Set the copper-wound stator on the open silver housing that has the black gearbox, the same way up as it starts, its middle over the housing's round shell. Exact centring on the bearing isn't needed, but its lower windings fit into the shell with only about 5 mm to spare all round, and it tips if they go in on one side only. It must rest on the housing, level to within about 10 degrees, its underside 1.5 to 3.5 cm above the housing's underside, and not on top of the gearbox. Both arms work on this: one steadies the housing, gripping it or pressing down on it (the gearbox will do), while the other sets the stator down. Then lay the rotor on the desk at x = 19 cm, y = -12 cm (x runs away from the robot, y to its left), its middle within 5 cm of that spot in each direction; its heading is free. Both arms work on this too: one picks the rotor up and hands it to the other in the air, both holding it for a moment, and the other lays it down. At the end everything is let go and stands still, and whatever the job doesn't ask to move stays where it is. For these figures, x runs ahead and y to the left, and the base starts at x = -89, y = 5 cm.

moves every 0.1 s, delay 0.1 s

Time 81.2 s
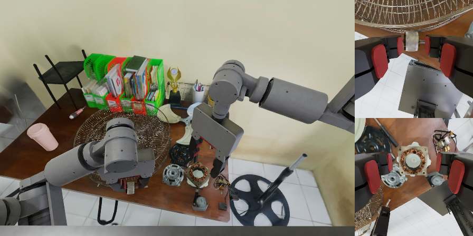C544 R529667350496600502566504425106e593560312 L449685332485598513597512519064e410610297 E500545

L499502500
L500502500
L500503500500500500509
L500503500
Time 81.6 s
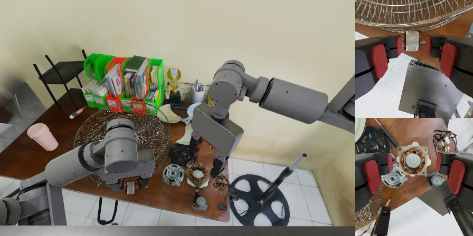C544 R529667350496600502566504425106e593560312 L449686332485598513597513519064e410610296 E500545

L500503501e503505495
L499502501500500500506e503505495
hold
hold
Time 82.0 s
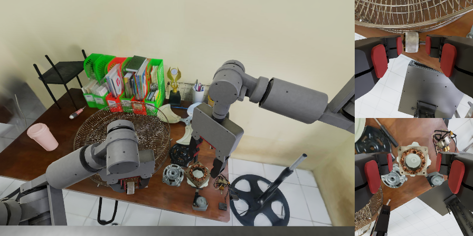C544 R529667350496600502566504425106e593560312 L448687333485598513597512519060e411612295 E500545

hold
L500500499500500500506
hold
hold
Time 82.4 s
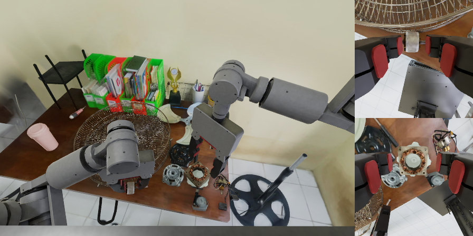C544 R529667350496600502566504425106e593560312 L448687332485598513597513519057e411612295 E500545

L500500500500500500507
L500500500500500500505
hold
hold
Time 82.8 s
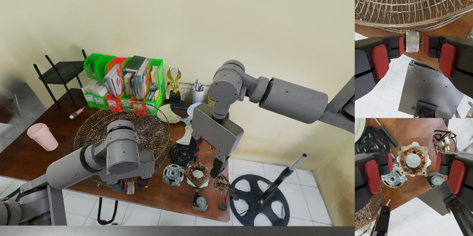C544 R529667350496600502566504425106e593560312 L448687332485598513597513519054e411612295 E500545

L500500500500500500509
hold
hold
L500500500500500500506
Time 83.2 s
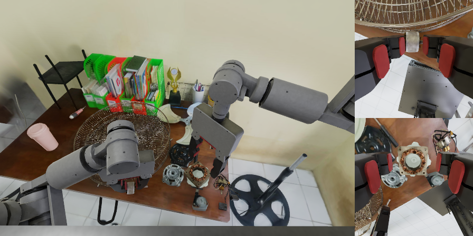C544 R529667350496600502566504425106e593560312 L448687332485598513597513519055e411612295 E500545

L500500500500500500506
hold
hold
L500500500500500500509
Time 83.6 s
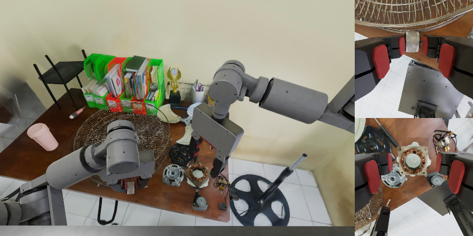C544 R529667350496600502566504425106e593560312 L448687332485598513597513519058e411612295 E500545

hold
hold
L500500500500500500505
L500500500500500500507
